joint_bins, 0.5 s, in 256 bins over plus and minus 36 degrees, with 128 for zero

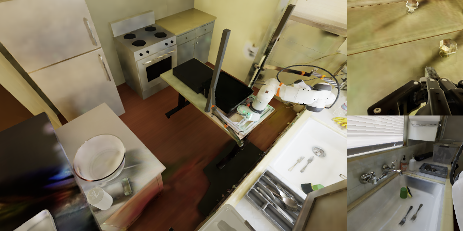R joints 13 73 61 -116 -131 114 146, 262 604 68, 54 34 -77, -9 93 35, 0. Camera 283 -1214 1348, -49 39 -78, 63 78 0

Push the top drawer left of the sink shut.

125 134 132 128 124 124 125 1
